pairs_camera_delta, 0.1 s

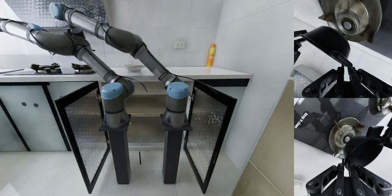R -548 -427 968, -5 51 86, -70 -63 33, 13. L -693 -458 999, 16 -2 99, -88 46 15, 14. Camera 146, -1 -93 -38

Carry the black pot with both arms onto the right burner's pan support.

R: position x=-5 y=+9 z=+3 rotation rx=-0.7 ry=+0.2 rz=-0.3 grip=-12 | L: position x=-3 y=+12 z=+5 rotation rx=-1.0 ry=+0.4 rz=-1.0 grip=-14
